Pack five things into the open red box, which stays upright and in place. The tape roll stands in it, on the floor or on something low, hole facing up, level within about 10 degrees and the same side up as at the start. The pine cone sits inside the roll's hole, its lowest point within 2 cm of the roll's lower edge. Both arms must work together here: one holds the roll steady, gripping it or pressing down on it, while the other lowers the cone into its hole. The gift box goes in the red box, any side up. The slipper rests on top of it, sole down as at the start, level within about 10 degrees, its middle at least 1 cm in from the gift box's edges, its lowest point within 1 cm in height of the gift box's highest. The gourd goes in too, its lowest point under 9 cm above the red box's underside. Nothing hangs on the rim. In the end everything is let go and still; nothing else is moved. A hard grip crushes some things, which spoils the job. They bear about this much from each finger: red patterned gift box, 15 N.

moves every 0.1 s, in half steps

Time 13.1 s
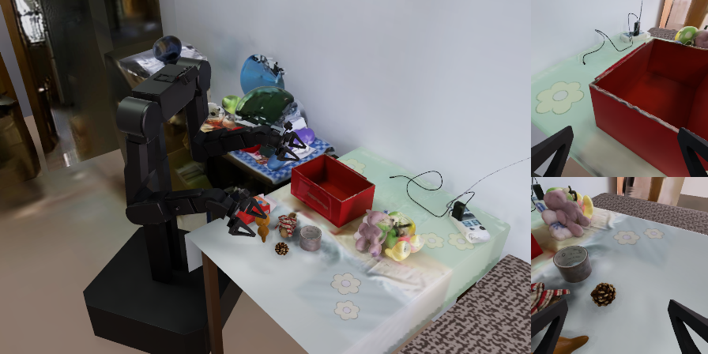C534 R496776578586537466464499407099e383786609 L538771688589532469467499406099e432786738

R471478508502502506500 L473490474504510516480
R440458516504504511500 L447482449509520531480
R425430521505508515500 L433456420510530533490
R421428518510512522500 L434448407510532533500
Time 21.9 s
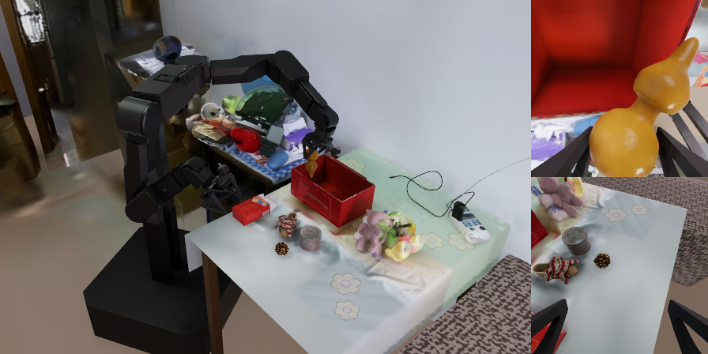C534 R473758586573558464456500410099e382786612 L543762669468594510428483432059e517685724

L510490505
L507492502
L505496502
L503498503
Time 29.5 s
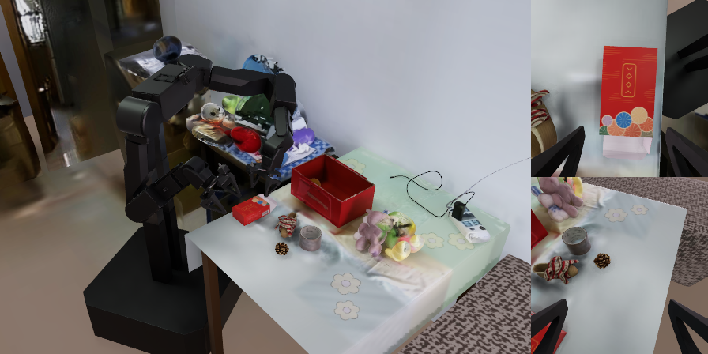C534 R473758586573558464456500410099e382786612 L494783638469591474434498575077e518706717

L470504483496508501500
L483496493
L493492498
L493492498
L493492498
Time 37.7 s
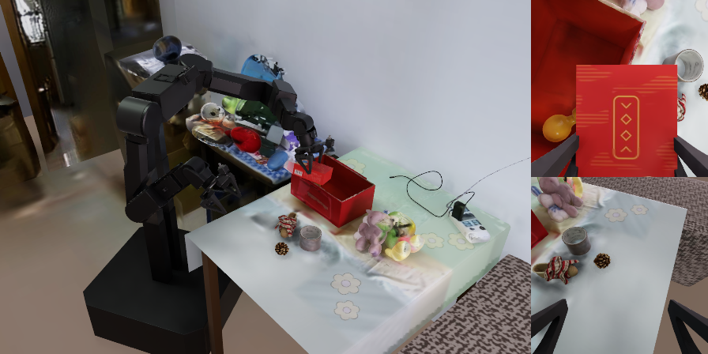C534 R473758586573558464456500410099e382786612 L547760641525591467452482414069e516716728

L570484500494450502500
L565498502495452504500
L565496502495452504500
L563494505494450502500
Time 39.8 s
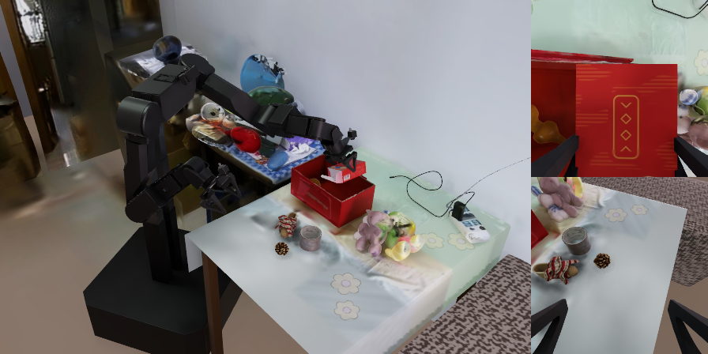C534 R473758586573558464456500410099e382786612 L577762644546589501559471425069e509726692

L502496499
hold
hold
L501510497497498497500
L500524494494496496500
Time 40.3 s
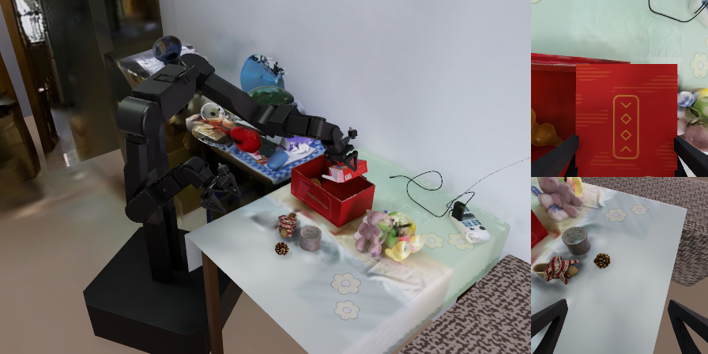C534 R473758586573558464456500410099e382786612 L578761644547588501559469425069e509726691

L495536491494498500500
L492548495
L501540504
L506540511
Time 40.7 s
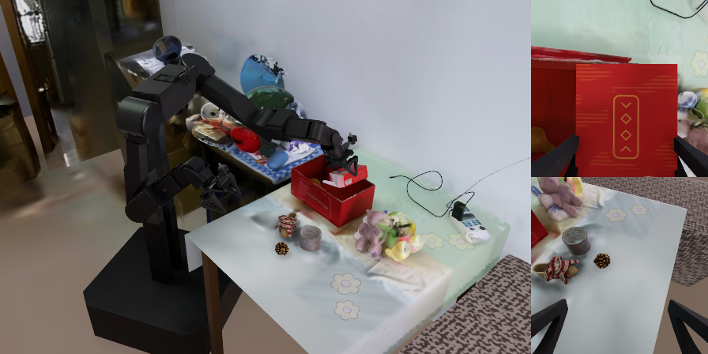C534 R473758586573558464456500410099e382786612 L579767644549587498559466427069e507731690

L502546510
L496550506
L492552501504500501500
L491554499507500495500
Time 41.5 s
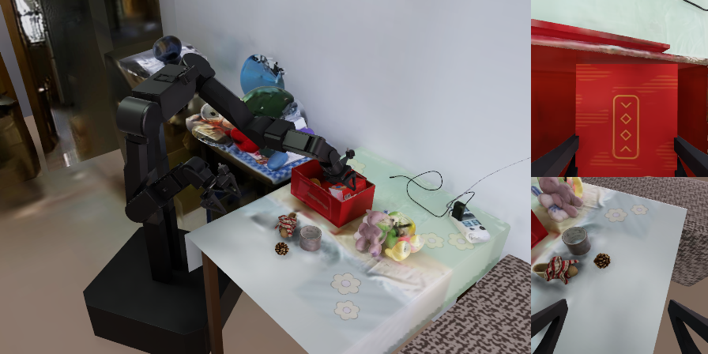C534 R473758586573558464456500410099e382786612 L580784644553585502557466425069e502740689

L496544501
L492550501
L488550502500498506500
L486538503500498506500
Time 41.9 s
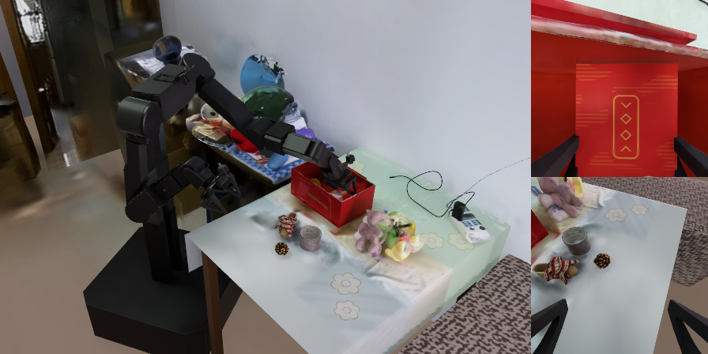C534 R473758586573558464456500410099e382786612 L581789645553585502557466425069e501741688

L490530502
L493526498
L490528497
L491526499
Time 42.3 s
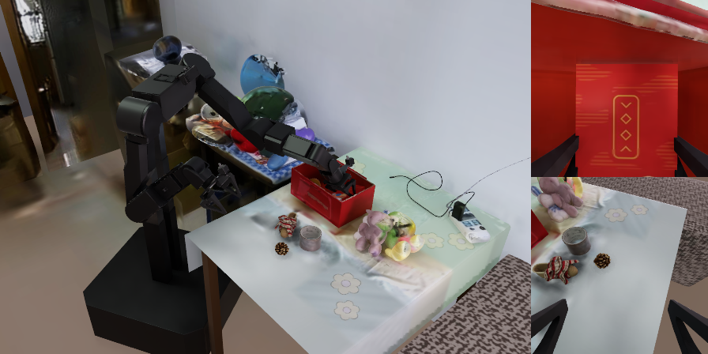C534 R473758586573558464456500410099e382786612 L580793645553585503557467425069e501741688

L491526499
L494526500
L491522499
L491514499
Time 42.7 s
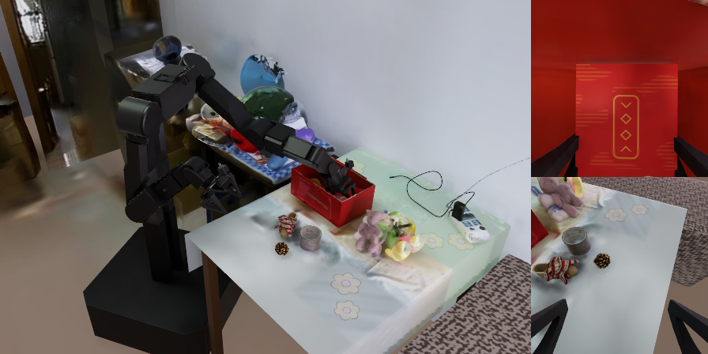C534 R473758586573558464456500410099e382786612 L580796645552585503558467425069e500741687

L493506498e505498507
L495506498e505498507
L506498511505502496500
L499502504
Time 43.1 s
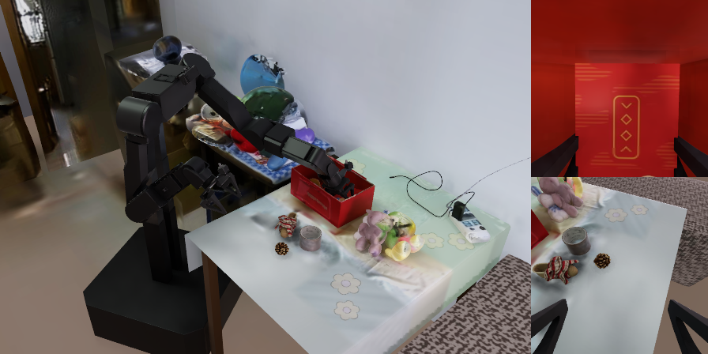C534 R473758586573558464456500410099e382786612 L579796643552585502557467424069e501741687

L499504504
L499504504
L503500508
L504498505
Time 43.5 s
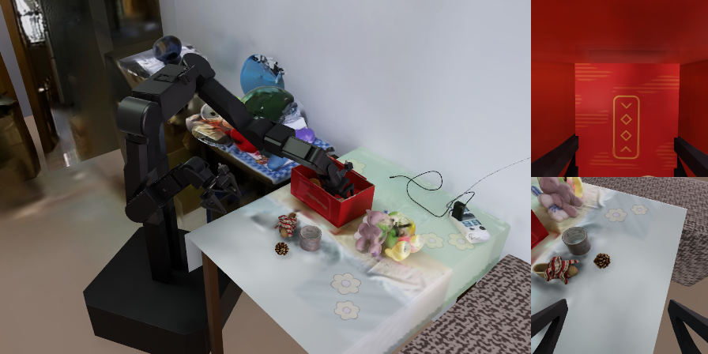C534 R473758586573558464456500410099e382786612 L579797644551586502557467425069e501741688

hold
hold
hold
L499498498500500500520
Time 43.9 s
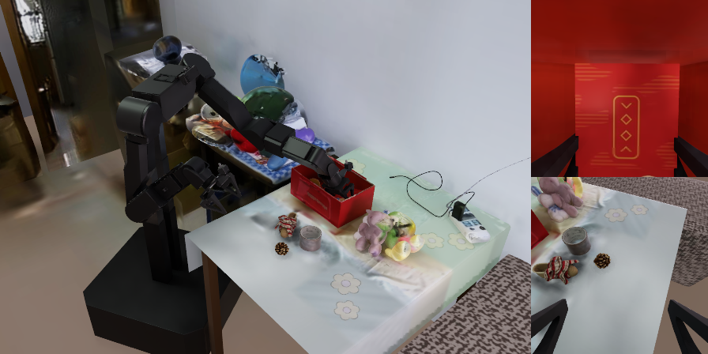C534 R473758586573558464456500410099e382786612 L579797644552586502557467425073e501741688

L499500498500500500520
L499500498500500500512
hold
hold
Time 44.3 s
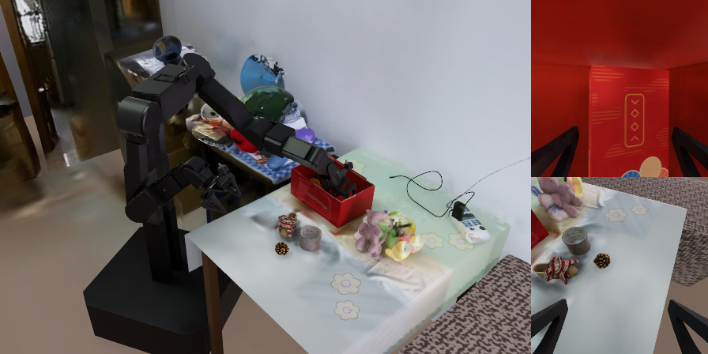C534 R473758586573558464456500410099e382786612 L579797644552586502557467425088e501741688

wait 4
L499476498
L499452498
L509418497
L516402503499500492500
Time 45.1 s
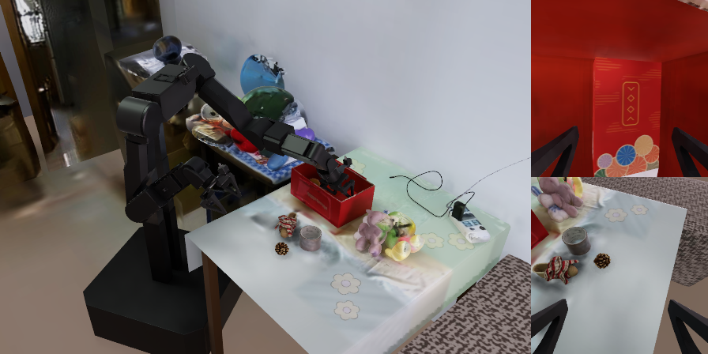C534 R473758586573558464456500410099e382786612 L576792643548588502559469425088e501741688

L509416501504520492500
L498424490506542494500
L493432492511552490500
L483440489513556489500
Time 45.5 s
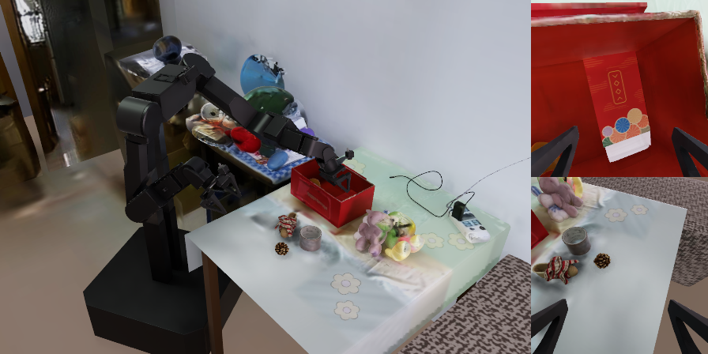C534 R473758586573558464456500410099e382786612 L572781641545589492536474411088e506737698

L474440475513558489500
L467432461511560490500
L461432450509560488500
L456440450509558488500
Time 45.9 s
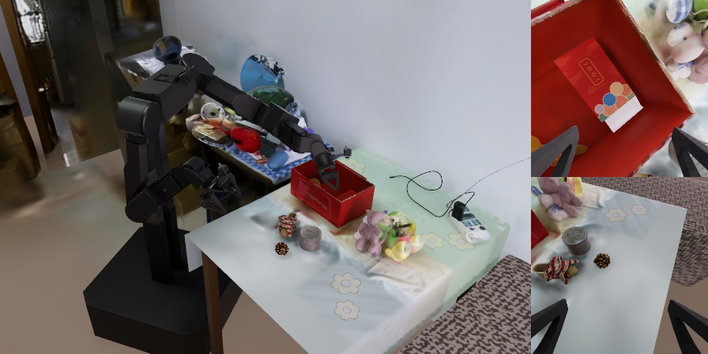C534 R473758586573558464456500410099e382786612 L564772634542588480495480402088e511730707

L446454445507558491500
L445460441507558489500
L443466436507558489500e505486496
L441474432507556489500e502490487
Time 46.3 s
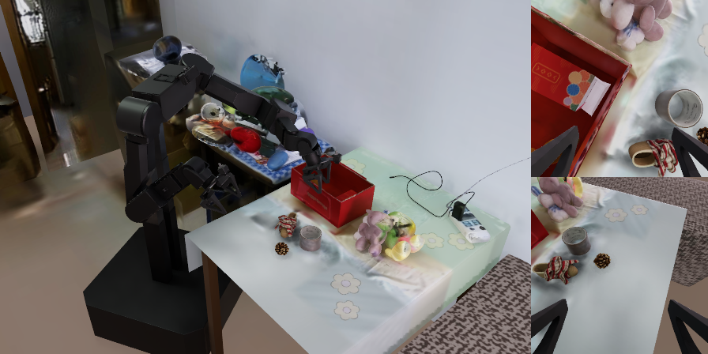C534 R473758586573558464456500410099e382786612 L552768622536588468455487412088e513727707

L440490422504556488500
L430504413505558490500
L430512402502558489500
L439520401502556489500
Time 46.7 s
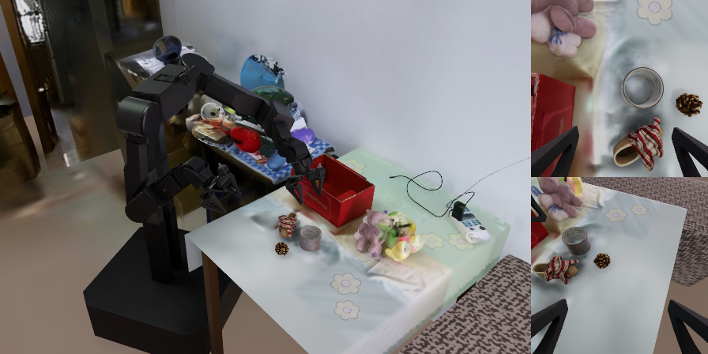C534 R473758586573558464456500410099e382786612 L538771605526586456421493439088e512727702

L458534419505544490500
L475540432503534490500
L487536445504526492500e483506449
L493534456504520494500e483506453
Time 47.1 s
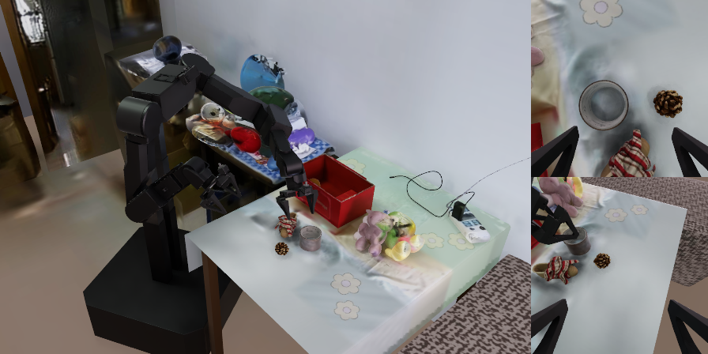C534 R473758586573558464456500410099e382786612 L530778592519585451407499463088e509727692

L497522475501508497500
L504512494
L503508501
L503508503
L503508503
L503508503
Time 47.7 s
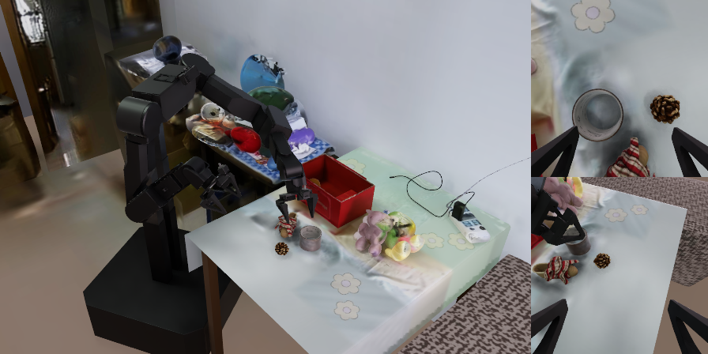C534 R473758586573558464456500410099e382786612 L530779589518585451406500465088e508727689

L503506501
L500504500
hold
hold
hold
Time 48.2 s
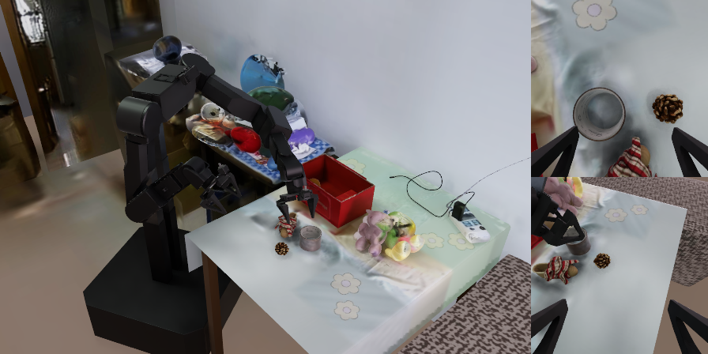C534 R473758586573558464456500410099e382786612 L530779590518585451406500465088e508727689

L500514494500500500460
L498528490500500500460
L498538490501498502471
L499540492501500502492
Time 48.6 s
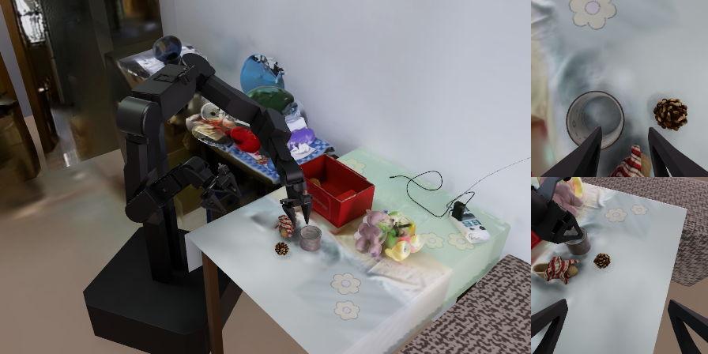C534 R473758586573558464456500410099e382786612 L531784588518585450407499464044e506729687

L504538492
L506538494
L504538492
L502534493
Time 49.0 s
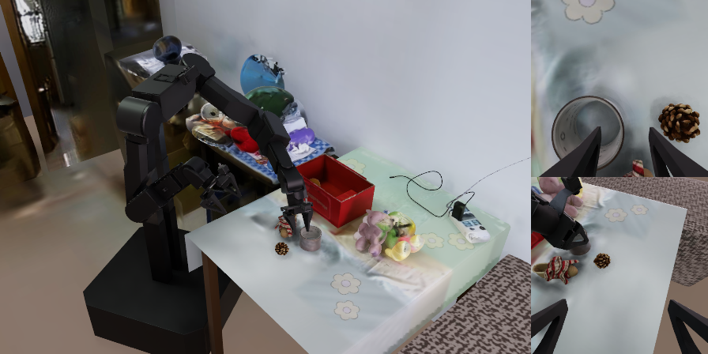C534 R473758586573558464456500410099e382786612 L531791586518585450407499464045e504731683

L502528495
L504516499
L504514499
L503514497
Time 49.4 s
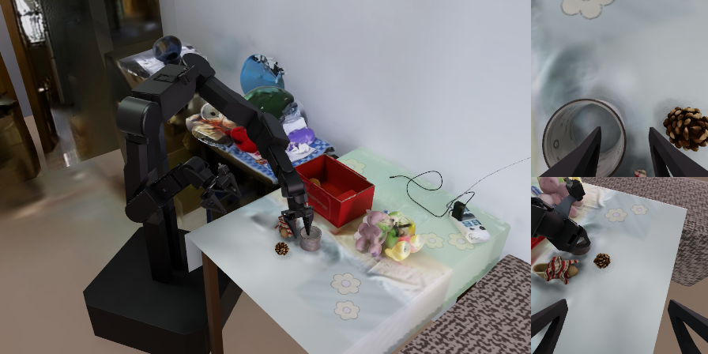C534 R473758586573558464456500410099e382786612 L532794585518585451407499464045e503731681

L500516494
L498516494
L501518496
L502514499
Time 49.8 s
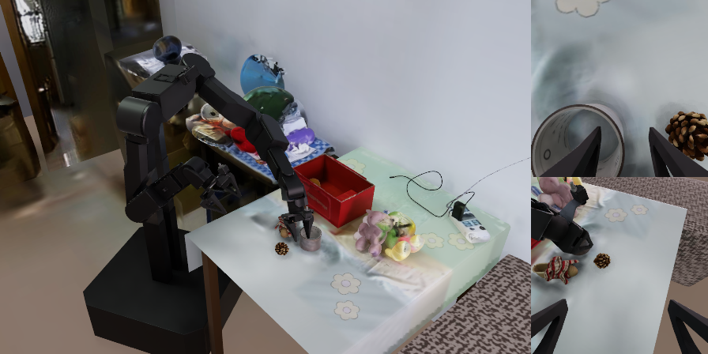C534 R473758586573558464456500410099e382786612 L532797584518585451407499464045e502731679

L503508501
hold
hold
hold
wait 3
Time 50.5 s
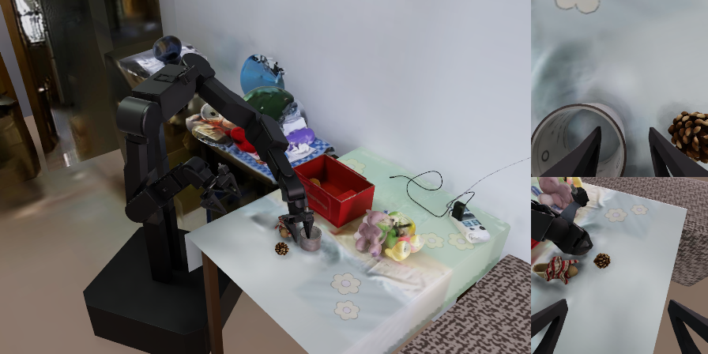C534 R473758586573558464456500410099e382786612 L532797584518585451407499464045e501732678

hold
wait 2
L500498500500500500495
L500498500500500500495
L500498500500500500490
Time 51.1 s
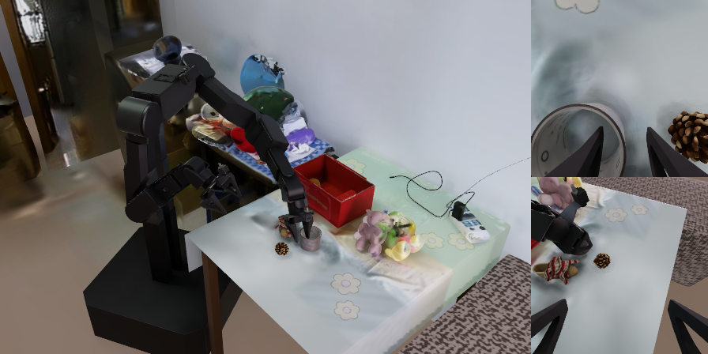C534 R473758586573558464456500410099e382786612 L532797584518585451407499464039e501732678

L500498500500500500490
L500498500500500500490
L500498500500500500490
L500498500500500500490
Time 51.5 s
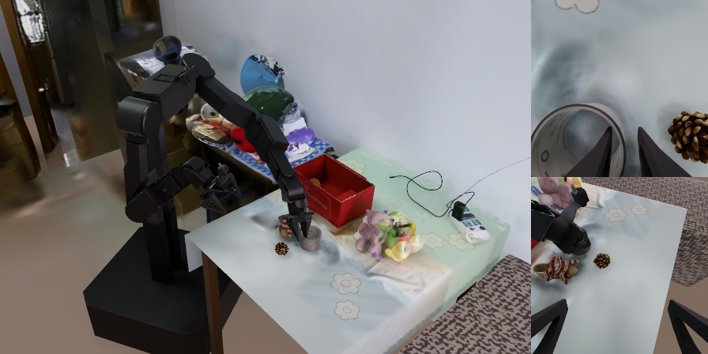C534 R473758586573558464456500410099e382786612 L532797584518585451407499464024e501732678

L499498498500500500490
L500498500500500500490
L499498498500500500492
L500498500500500500494
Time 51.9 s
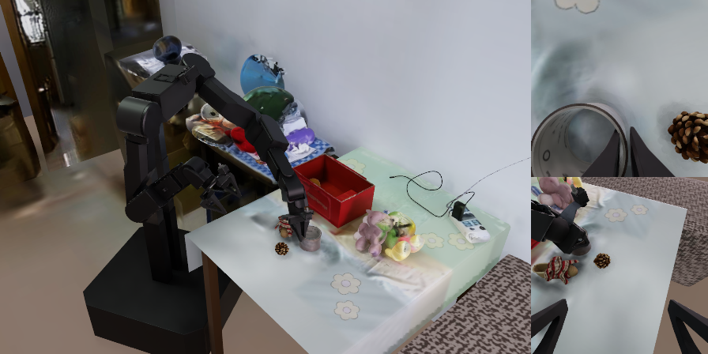C534 R473758586573558464456500410099e382786612 L532797584518585451407499464009e501732678

L500498500500500500495
L499500498500500500495
L500500500500500500495
L500478500500500500505
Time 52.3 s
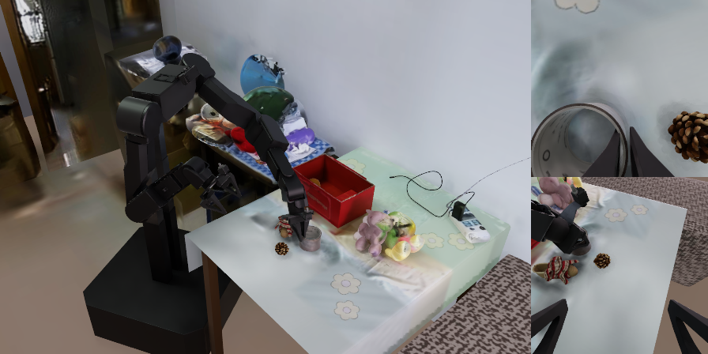C534 R473758586573558464456500410099e382786612 L532797584518585451407499464009e501732678

L499454498
L500430500
L513406506
L529388526495498498500
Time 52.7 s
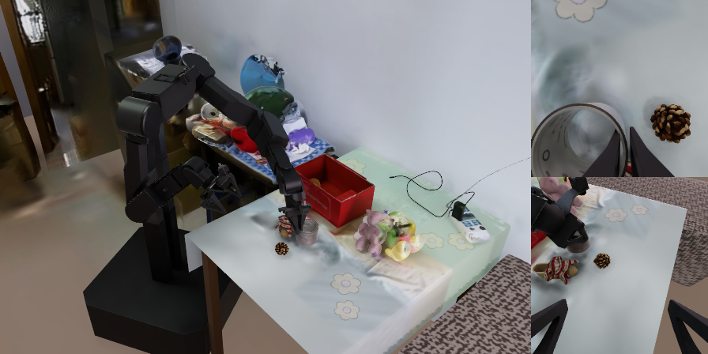C534 R473758586573558464456500410099e382786612 L530787585517587454406499465009e504729682

L529384538495496498500
L530390553494494496500
L531398561494492496500
L536412574495492498500
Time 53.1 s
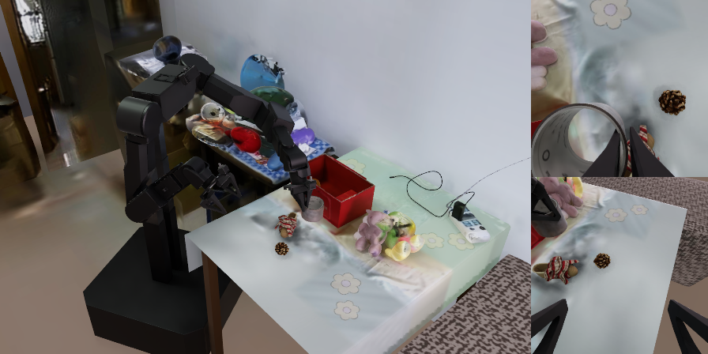C534 R473758586573558464456500410099e382786612 L534772595520587455409500460009e510724693

L541420583495492498500
L545432588497490497500e519494589
L545442588497490497500e512498587
L541454589493490498500
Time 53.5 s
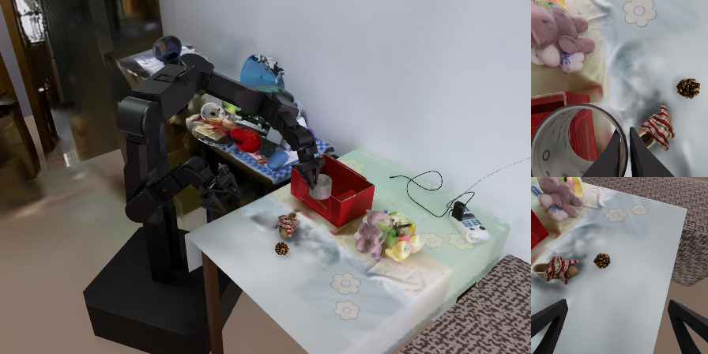C534 R473758586573558464456500410099e382786612 L543759613524586456412500453009e514721710

L539470601497490499500
L546478609497486499500
L545484607498486501500
L540492605498488501500
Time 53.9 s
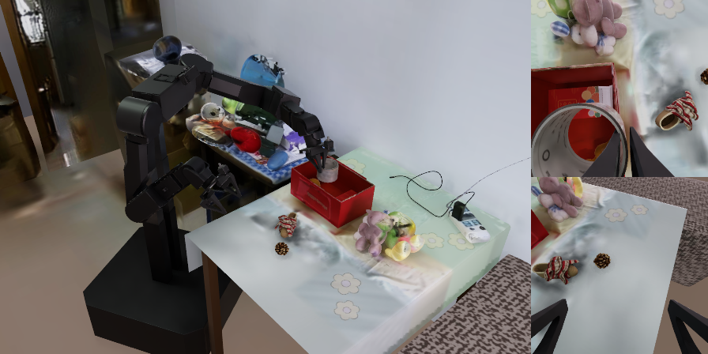C534 R473758586573558464456500410099e382786612 L552755632528586458416501445009e515720727

L539500603498488501500
L534508594498490501500
L531512585498490501500
L519524559
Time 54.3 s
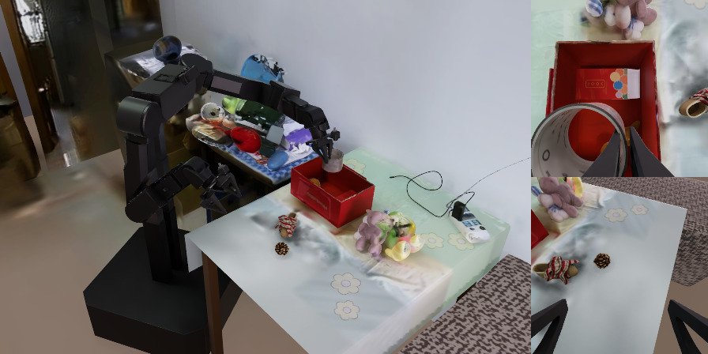C534 R473758586573558464456500410099e382786612 L559757649531586460420501440009e513720739

L512534540
L504528522
L504516518
L507504514
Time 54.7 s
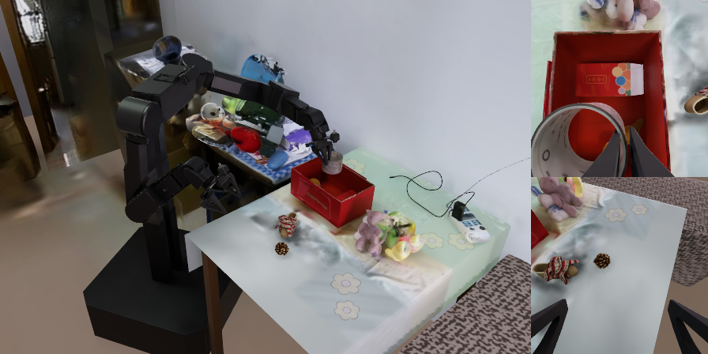C534 R473758586573558464456500410099e382786612 L559760651530586459419500441009e512722742

L507502514
L507502514
L505502513
L502502506
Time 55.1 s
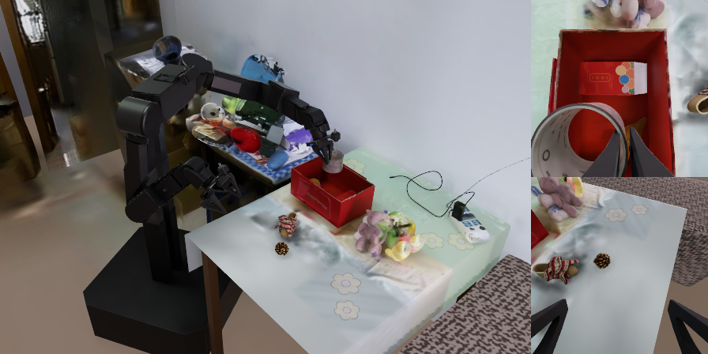C534 R473758586573558464456500410099e382786612 L560760652531586459420500440009e512721743

hold
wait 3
L501514497
L505526496499502498500
L504546499
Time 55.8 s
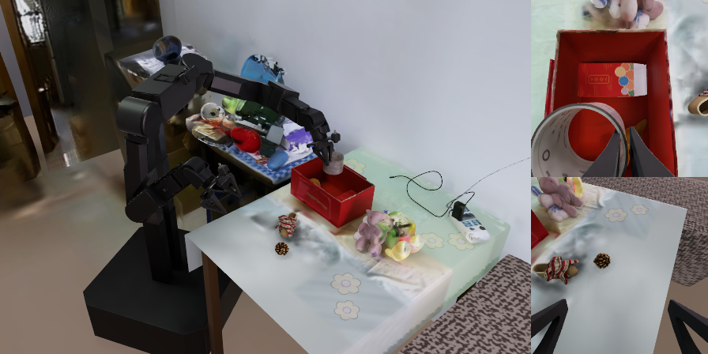C534 R473758586573558464456500410099e382786612 L560762652531585457420499440009e511723743

L502556499
L500570500
L497580499
L494558494
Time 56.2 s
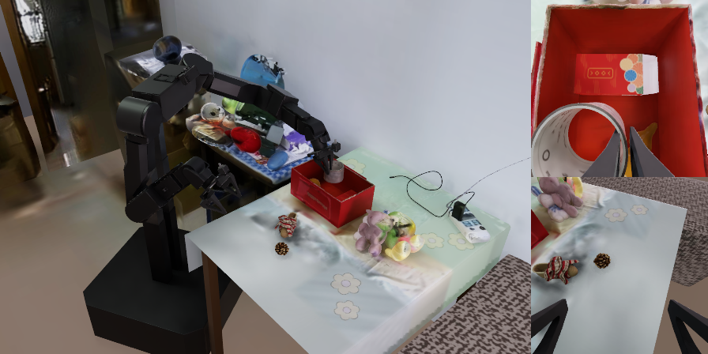C534 R473758586573558464456500410099e382786612 L561775654532585458421500439009e510727743

L492556490
L497556486
L497556491e491532482
L491560493e491534482
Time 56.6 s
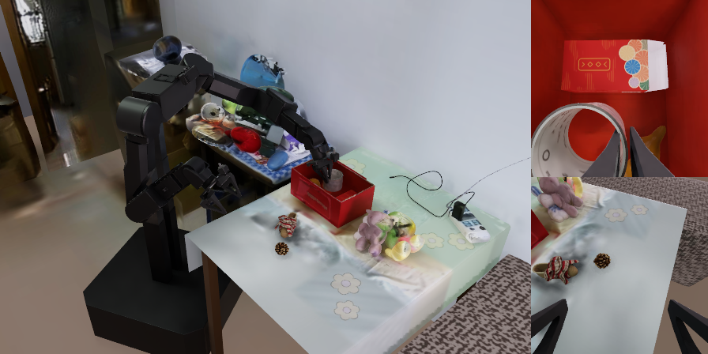C534 R473758586573558464456500410099e382786612 L561785654532585459420500440009e508732741

L493546488
L500534487
L500528489
L497522491
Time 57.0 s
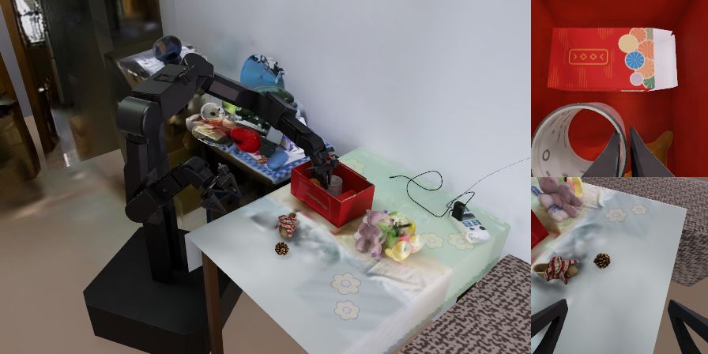C534 R473758586573558464456500410099e382786612 L561791654532585458421500439009e507735740

L494520489
L493518488
L493520488
L493524488
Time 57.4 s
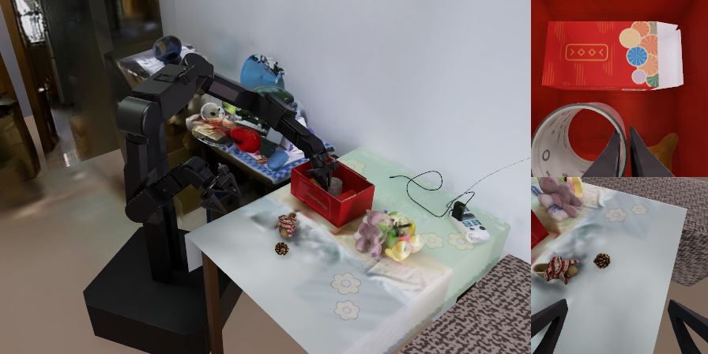C534 R473758586573558464456500410099e382786612 L562793654532585458421500439009e507736740

L493522488
L493522488
L493514488
L493510488
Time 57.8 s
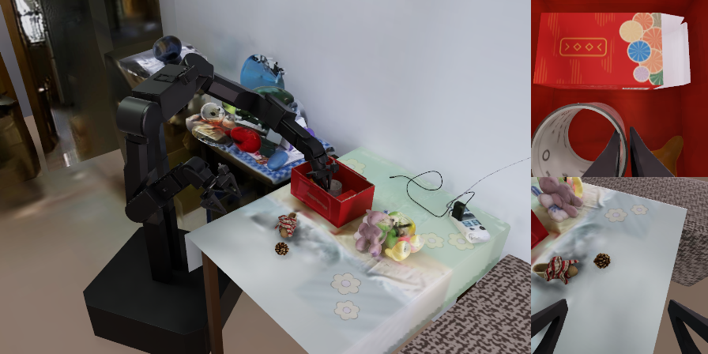C534 R473758586573558464456500410099e382786612 L562796654532585458421500439009e507737739

L493504488
L493504486
L493504486
L493504486
L494502489
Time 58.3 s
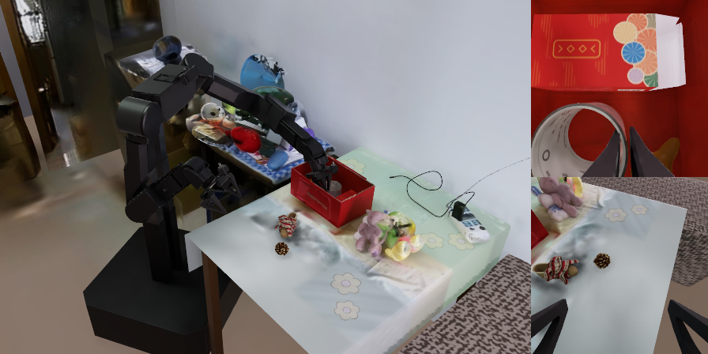C534 R473758586573558464456500410099e382786612 L561796653531585458420500440009e507737738

L499502496
hold
hold
R508500523499490498500 L501500502500498500540
